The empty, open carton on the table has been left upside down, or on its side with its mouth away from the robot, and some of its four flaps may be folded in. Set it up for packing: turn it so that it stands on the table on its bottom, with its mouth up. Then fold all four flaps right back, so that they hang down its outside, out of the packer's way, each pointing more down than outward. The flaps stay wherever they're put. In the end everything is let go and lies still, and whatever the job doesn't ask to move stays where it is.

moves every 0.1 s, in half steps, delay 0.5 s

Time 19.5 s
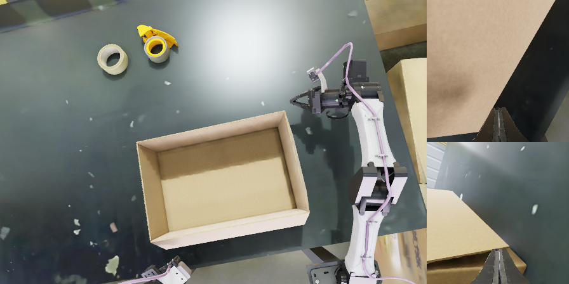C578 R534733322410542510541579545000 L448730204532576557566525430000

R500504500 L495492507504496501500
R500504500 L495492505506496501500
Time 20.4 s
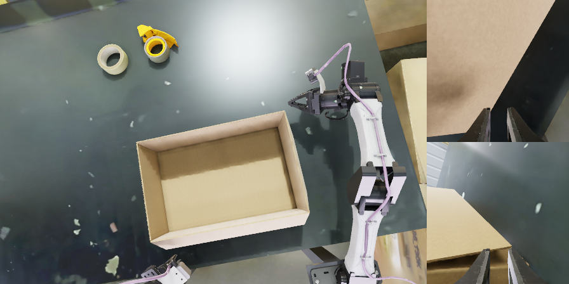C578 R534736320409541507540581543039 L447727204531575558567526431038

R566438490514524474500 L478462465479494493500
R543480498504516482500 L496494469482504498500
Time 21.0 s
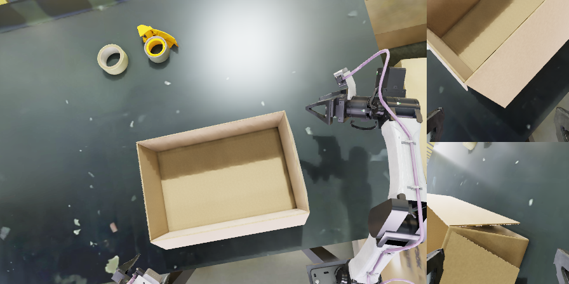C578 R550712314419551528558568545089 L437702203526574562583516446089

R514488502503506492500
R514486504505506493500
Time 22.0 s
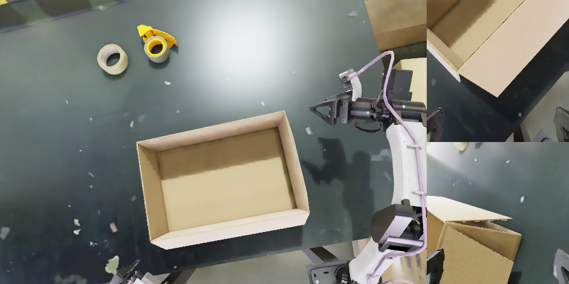C578 R551714313421554529561567543089 L437703201528577557581513442089

R508488501
R508490501
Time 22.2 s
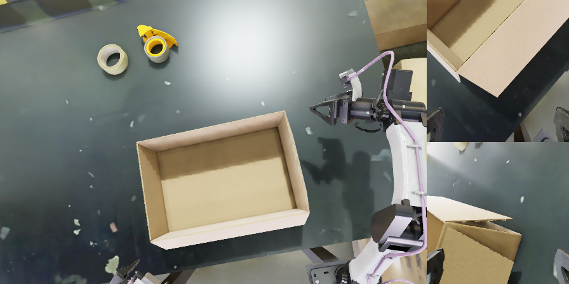C578 R551714313421554529561567542089 L437703200528577557581513442089

R508490501
R508490501
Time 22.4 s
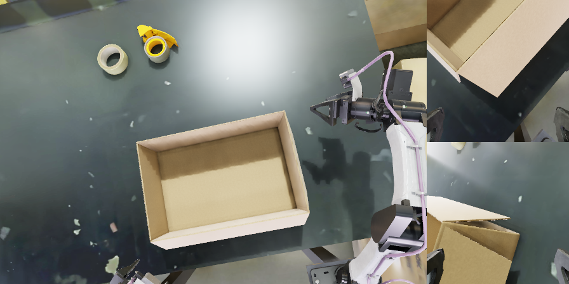C578 R551714313422555529562566542089 L437703200528577557581513442089

R506490501
R506490501
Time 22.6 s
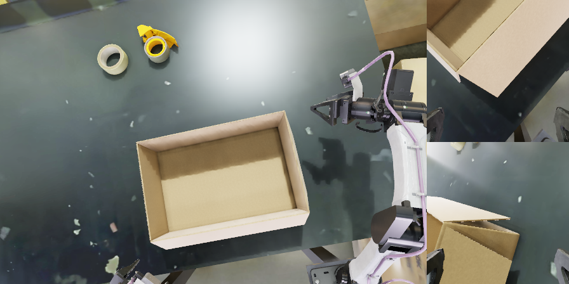C578 R551713313422555530562566542089 L437703200528577557581513442089

R504492501
R502496500
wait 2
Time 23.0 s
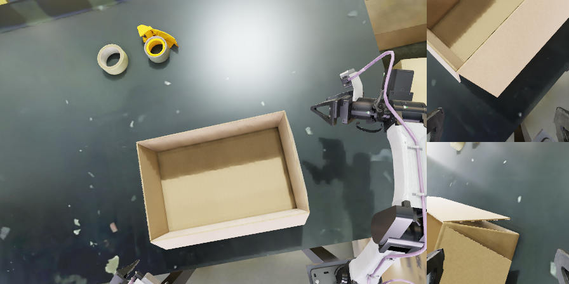C578 R552713313422555530563565542089 L437702200528577557581513442089

hold
hold
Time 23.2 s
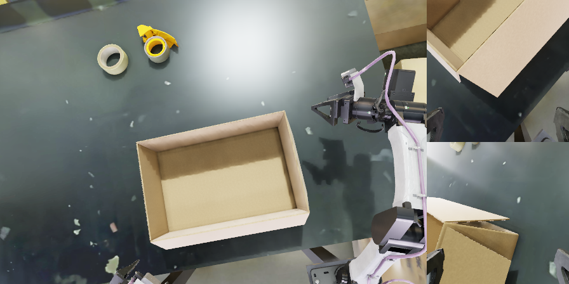C578 R552712313423555531563565542089 L437702200528577557581513442089

hold
hold
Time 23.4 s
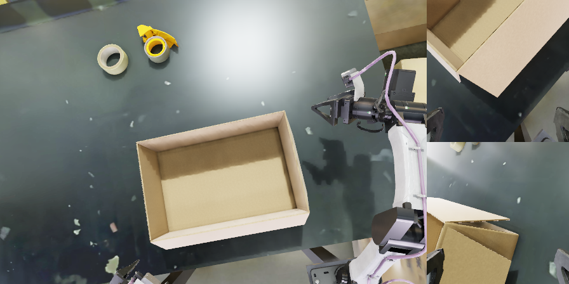C578 R552712313423555531563565542089 L437702200528577557581513442089

hold
hold
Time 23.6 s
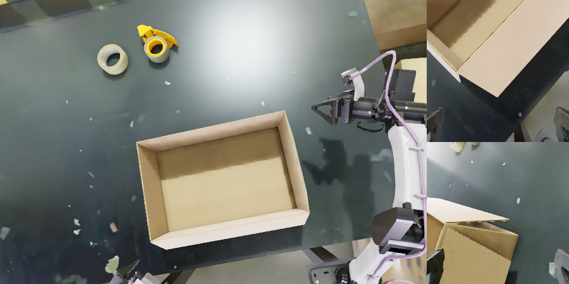C578 R552712314423555531563565542089 L437703200528577557581513442089

hold
hold
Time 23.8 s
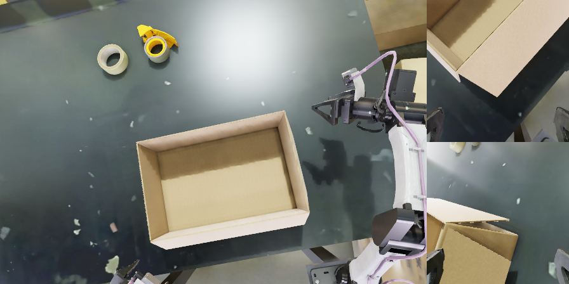C578 R552712314423555531564565542089 L437703200528577557581513442089

hold
hold
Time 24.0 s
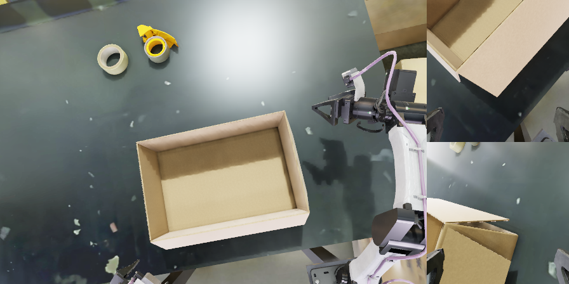C578 R552712313423555531564565542089 L437703200528577557581513442089

hold
hold
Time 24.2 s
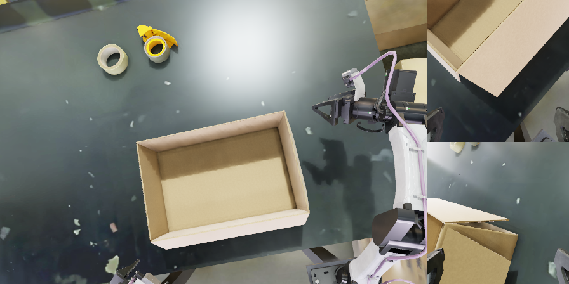C578 R552712313423555531564565542089 L437703200528577557581513442089

hold
hold
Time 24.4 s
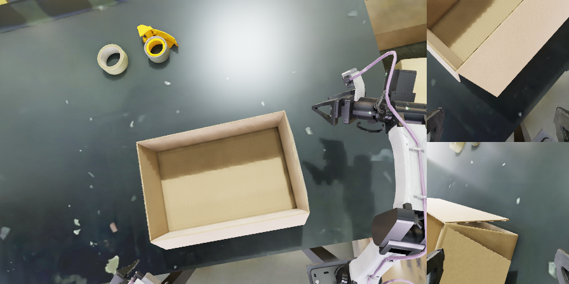C578 R552712313423555531564565542089 L437703200528577557581513442089

hold
hold
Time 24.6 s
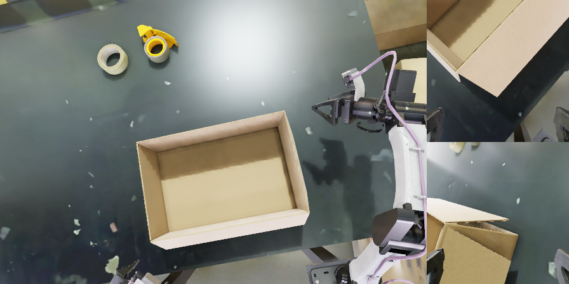C578 R552712313423555531564565542089 L437703200528577557581513442089

hold
hold
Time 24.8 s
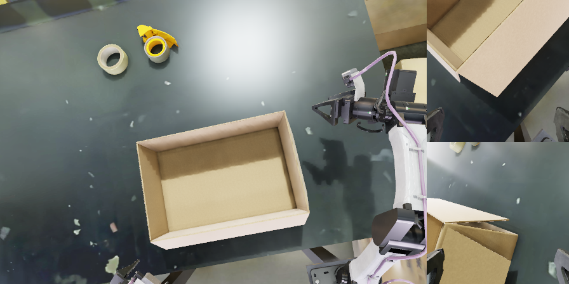C578 R552712313423555531564565542089 L437703200528577557581513442089

done
